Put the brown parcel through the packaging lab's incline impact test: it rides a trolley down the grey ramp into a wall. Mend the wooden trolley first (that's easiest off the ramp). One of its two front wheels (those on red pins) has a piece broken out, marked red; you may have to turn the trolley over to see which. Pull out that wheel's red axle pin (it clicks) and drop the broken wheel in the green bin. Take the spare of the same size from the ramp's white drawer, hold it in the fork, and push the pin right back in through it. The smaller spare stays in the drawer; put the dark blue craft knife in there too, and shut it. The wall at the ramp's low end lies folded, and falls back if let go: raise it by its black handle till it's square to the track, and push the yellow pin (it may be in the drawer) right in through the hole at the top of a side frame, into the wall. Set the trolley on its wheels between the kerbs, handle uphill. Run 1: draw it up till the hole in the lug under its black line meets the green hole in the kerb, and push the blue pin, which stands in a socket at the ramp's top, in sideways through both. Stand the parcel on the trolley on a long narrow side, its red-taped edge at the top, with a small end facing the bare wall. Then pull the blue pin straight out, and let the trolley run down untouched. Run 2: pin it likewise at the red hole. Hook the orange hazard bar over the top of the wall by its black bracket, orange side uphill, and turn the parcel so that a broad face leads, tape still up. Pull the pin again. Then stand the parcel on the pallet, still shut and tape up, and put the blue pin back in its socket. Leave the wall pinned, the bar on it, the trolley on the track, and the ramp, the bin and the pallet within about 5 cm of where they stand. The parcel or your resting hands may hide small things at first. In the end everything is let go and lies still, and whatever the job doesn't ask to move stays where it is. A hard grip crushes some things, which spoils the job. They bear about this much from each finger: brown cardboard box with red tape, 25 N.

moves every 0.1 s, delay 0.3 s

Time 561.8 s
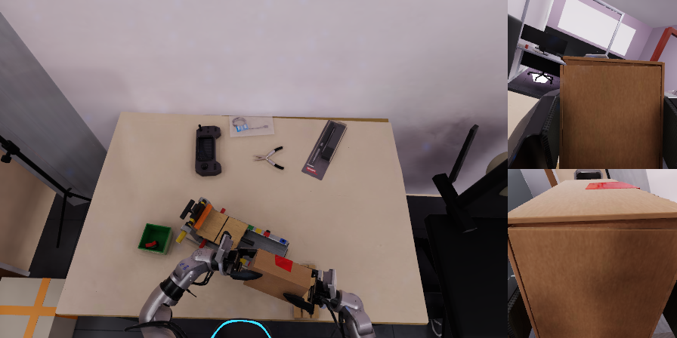C561 R523725287407483533525536590078e573726228 L510712296596473488479465409057e436731267

R497498499500499500494
R498498499500499501488
R498498499500499501488
R498498499500499501488
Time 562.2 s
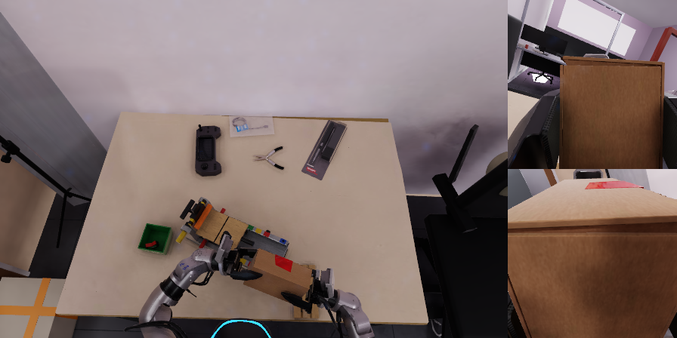C561 R522725288407483533525537590075e573726229 L510712296596473488479465409057e436731267

R498499499500499500488
R499500499500500500488
R500500500500500500492
R500500500500500500494
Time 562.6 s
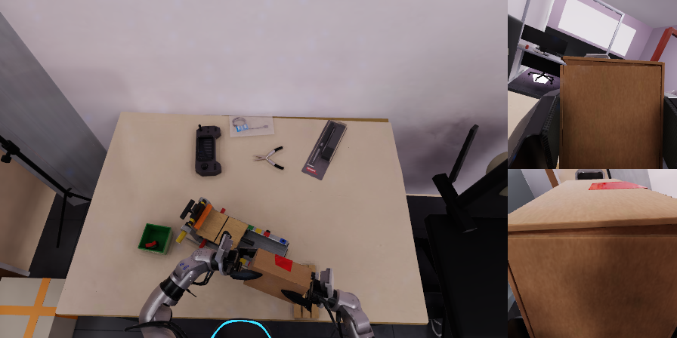C561 R521724287407483532524537590058e573726229 L510712296596473489479465409057e436731267

R500500500500500500494
R500500500500500500504
hold
hold
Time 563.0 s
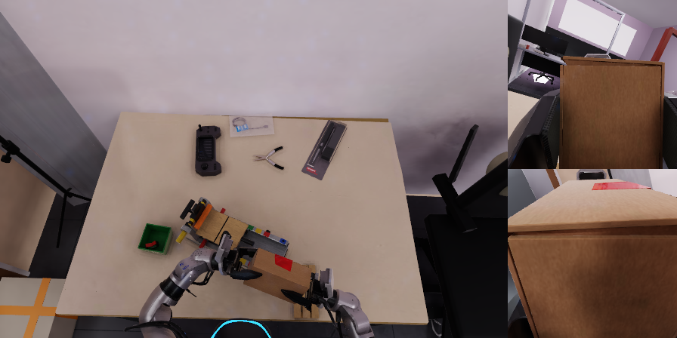C561 R521724287407483532524537590056e573726229 L510712296596473489479465409057e436731267

hold
L500500499500500500522
L500500499500500500522
L500501500500500500515
L500501502
L500501502
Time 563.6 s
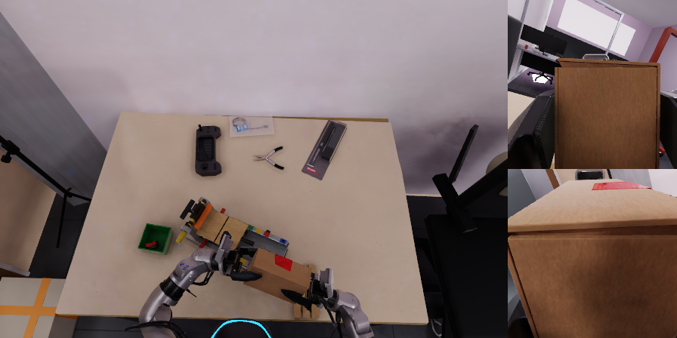C561 R521725287407483532524537590056e573727229 L510712295595473488478465409068e436731267

hold
hold
L487505502
L474509503
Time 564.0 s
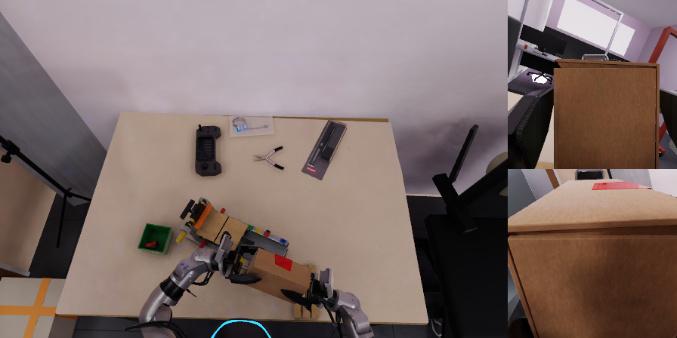C561 R521725287407483532524537590056e573727229 L510712295595473488478465409077e436731267

R512499510502506499500 L467510504
R524498519503511498500 L468508505
R530498523504513497500 L473507504
R533500524504515496500 L483504503
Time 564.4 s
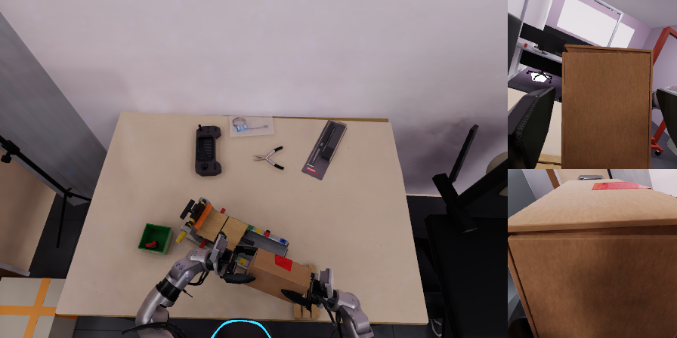C561 R521724287407483532524537590056e573726229 L505714296595473488478464409077e434731265

R534501525505517496500 L493502501
R528502520504514496500 L498501500
R523506516503516495500 L498501501
R521510512504518495500 L498501501
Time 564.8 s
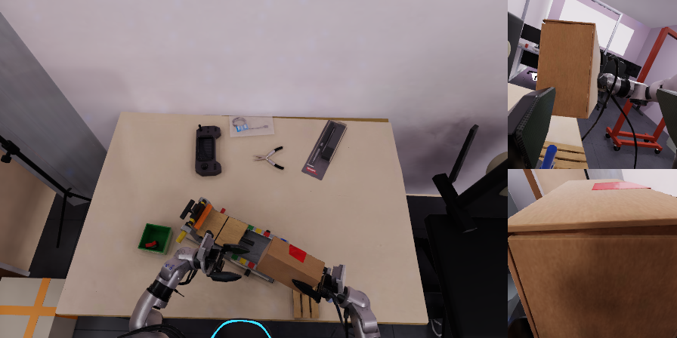C561 R531724294412483545538532587056e574726229 L497716297595472488478465409077e431730263

R518514508505521494500 L498501501
R513515504505522494500
R510515502505522493500
R509514502506521493500
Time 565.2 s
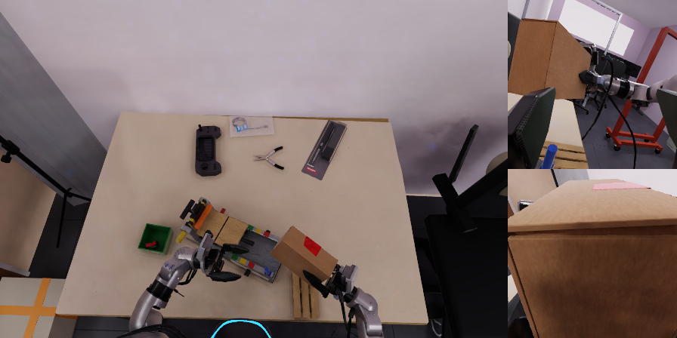C561 R539726299422485561556527578056e573727226 L497716297595472488478465409077e431730263

R509514502506521493500
R508516501505521493500
R507518500504521493500
R507518499504521492500
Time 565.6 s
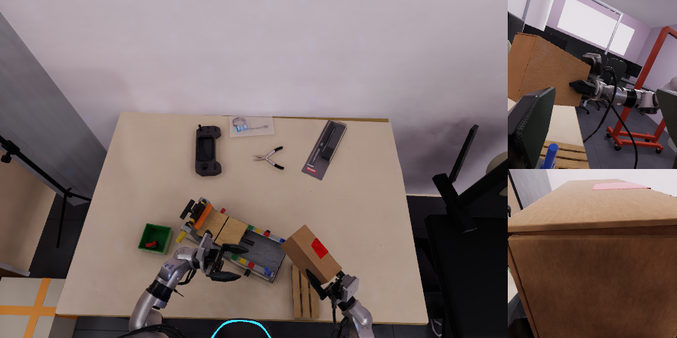C561 R543732300440486579577519561056e569731219 L497716297595472488478465409077e431730263

R507518499504520493500
R506518499504520493500
R503520494502519493500
R501524490500519493500
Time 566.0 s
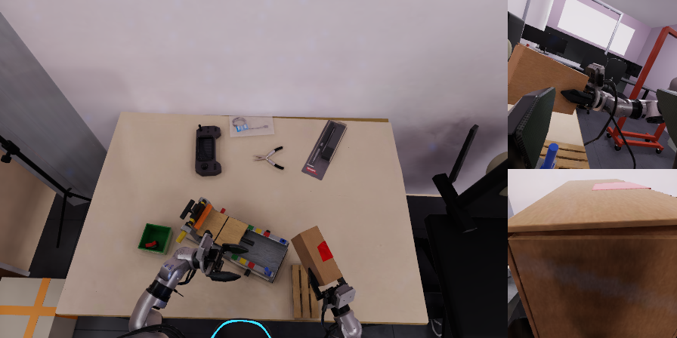C561 R547738301462485591591511539056e564737214 L497716297595473488478465409077e431730263

R493526480496516494500e473507476
R487523474495512496500
R485519475494508497500
R484514479495505498500
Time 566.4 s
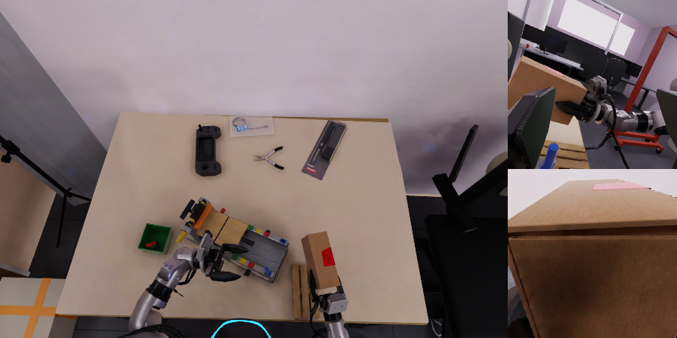C561 R550745299485486598599504516056e556741210 L497716297595473488478465409077e431730263

R485511481496503499500
R486510482496503499500
R487508486497502500500
R487507488
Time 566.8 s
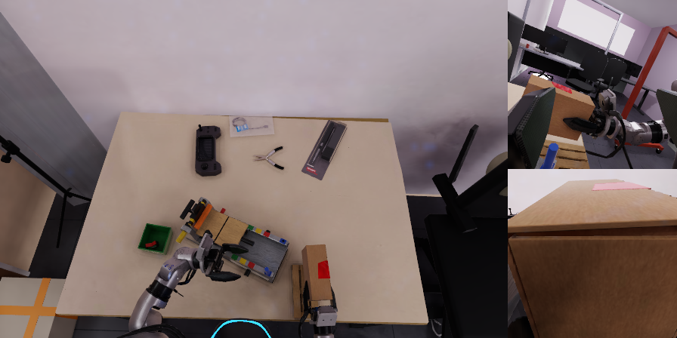C561 R547751291496493600600501504056e549741203 L497716297595473488478465409077e431730263

R489506490498500500500
R490506490497501500500
R491507490497501501500
R490505491497501501500
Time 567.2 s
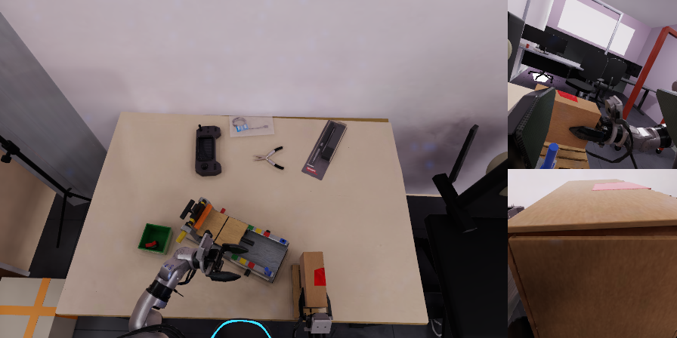C561 R545754287500496600600501500056e545740199 L497716297595473488478465409077e431730263

R490505491
R491504493
R492502496
R494502497
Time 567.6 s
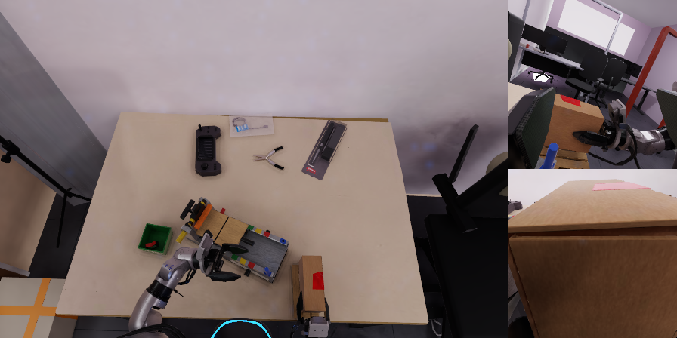C561 R543756284503499600600500497056e544739197 L497716297595473488478465409077e431730263

R494503497
R494503497
R494502497
R495501498
R497500498
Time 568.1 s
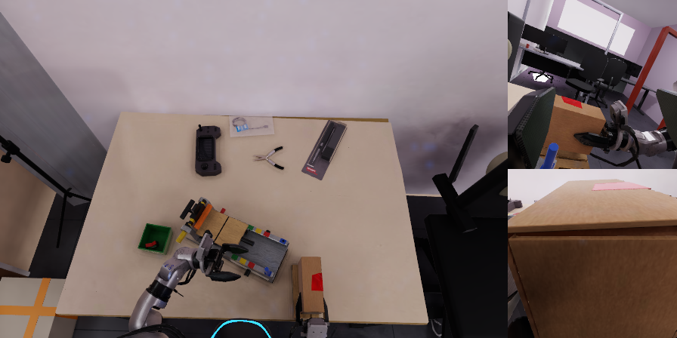C561 R543756284503499600600500497056e543739197 L497716297595473488478465409077e431730263

R498500499
hold
hold
hold
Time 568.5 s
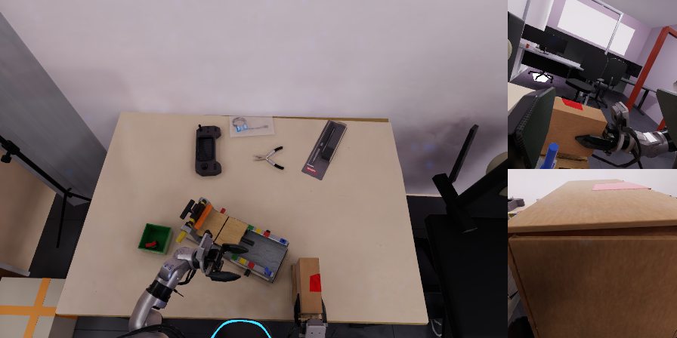C561 R541757283502500600600501498056e543738196 L497716297595473488478465409077e431730263

hold
R501503501
R501506501
R501509501499500500500
R501507501
R501507501
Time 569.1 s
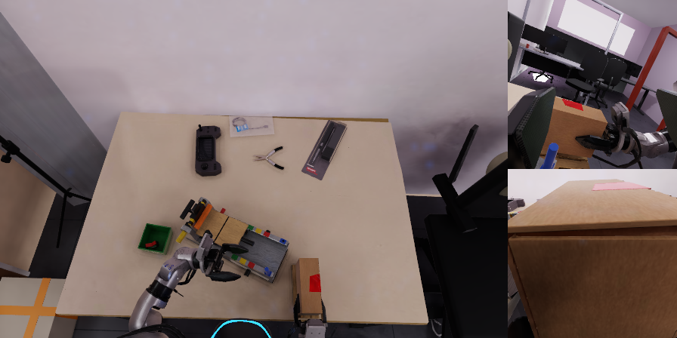C561 R541757283502499600600501498056e542739196 L497716297595473488478465409077e431730263

R501507501
R501507501
R500507500
R500508500
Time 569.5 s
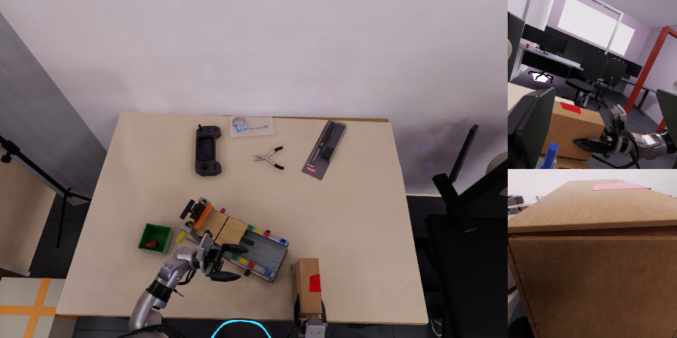C561 R542759283502500600600501498056e542739197 L497716297595473488478465409077e431730263

R500509500
R500509501
R500506500
R500505500
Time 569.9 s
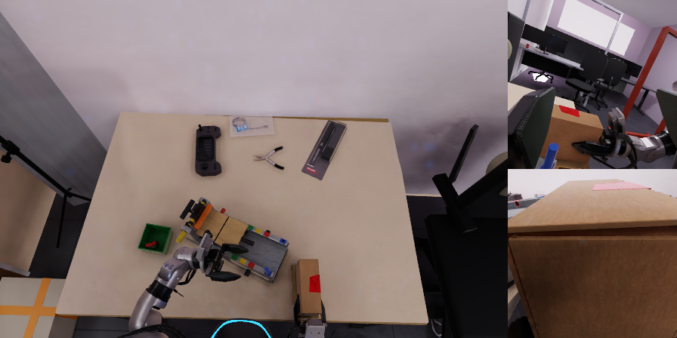C561 R542761283502500600600501498056e542740198 L497716297595473488478465409077e431730263

R500505500
R500505500
R500505500
R500505500
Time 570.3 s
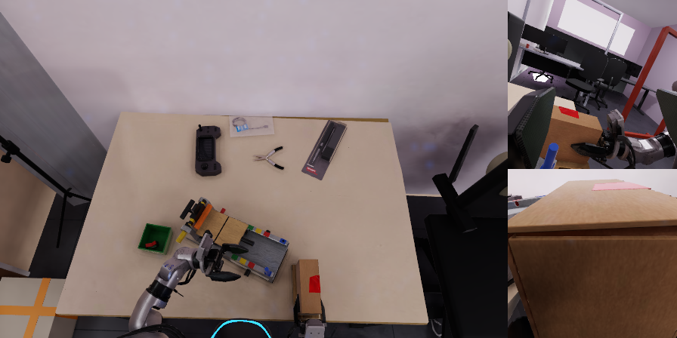C561 R542762283502498600600501498056e542741199 L497716297595473488478465409077e431730263

R500505500
R500500500500500500500
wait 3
R500500500500500500523 L487502494501494502500
R500500500500500500523 L473504489501489504500
R500499500501500500516 L476500488502490503500
L476495488504490502500
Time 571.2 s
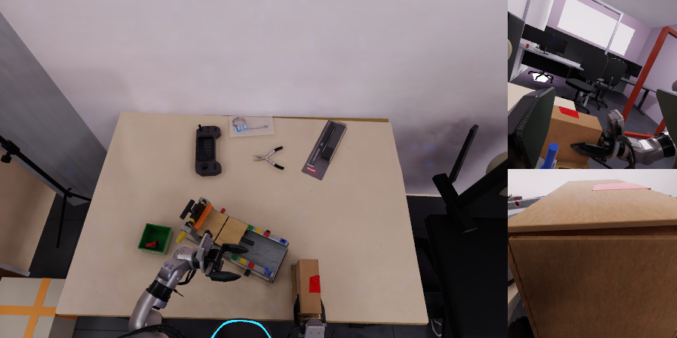C561 R542762284502499600600501498060e542741199 L496717297596473489480465409077e430729262

R500498500 L472497487504488502500
R500498500 L475498490503490503500
L476494489504490502500
L471496488504488503500
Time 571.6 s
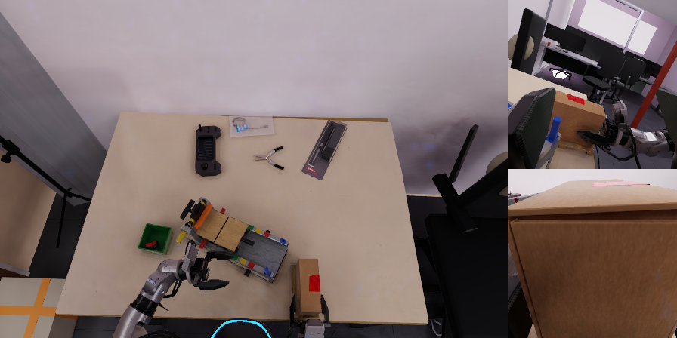C561 R542763283502499600600501498079e541741199 L486720294598479502494464407077e423727252

L475498490503490502500
R500500487 L475494491506490502500
R500500474 L470496489505488503500
R500500475 L474499490503489503500
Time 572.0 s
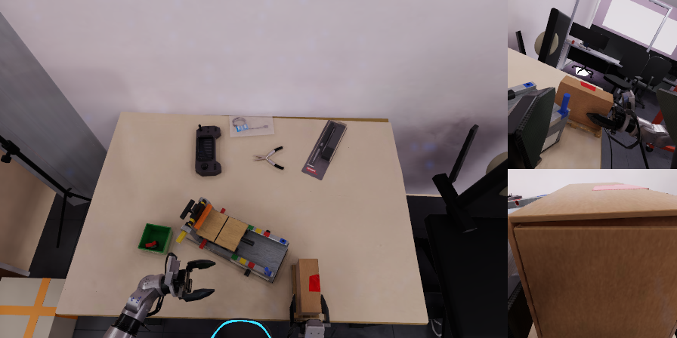C561 R542762283502498600600501498079e541741198 L476722290598485516510465407077e417721239

R499499476 L476494492506490503500
R500500477 L476495492506490503500
R500501475 L473500490503490504500
R500500484 L483498494504494503500
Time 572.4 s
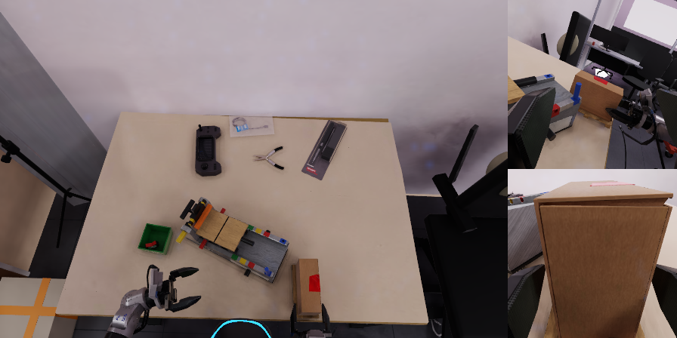C561 R542762276502498600600501498079e540738195 L466722286595488529523467408077e416715229

R500500486 L486500496503495503500
R500501486 L486502496501494503500
R500502485 L485504495500494503500
R501502488 L488503495500495503500
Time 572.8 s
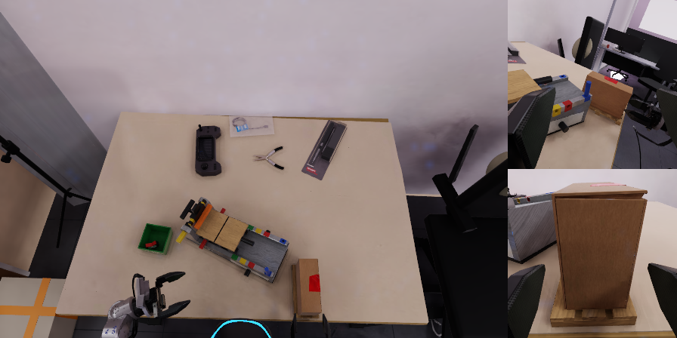C561 R542762270502497600600500498079e539734192 L459721284592489537533472410077e416714222

R501502490 L489503496500496502500
R501502490 L490503496499496502500
R501502490 L490503497500496502500
R501502490 L490504497500496502500e503503491
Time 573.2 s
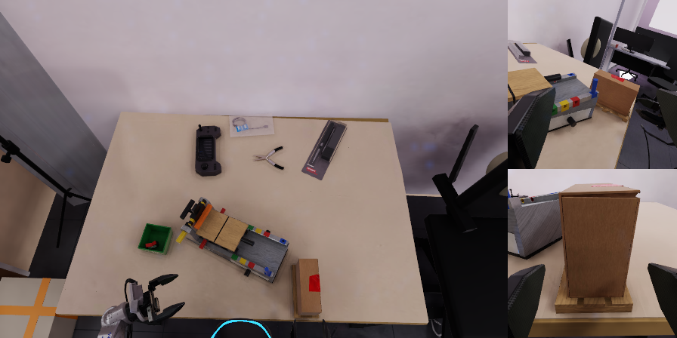C561 R541762266502497600600500498079e539733191 L455722283590491542539474411077e417713219

R501503491 L491504497499496501500
R501503494 L494504498498497501500
R501503496 L497503499
R501502497 L498503499
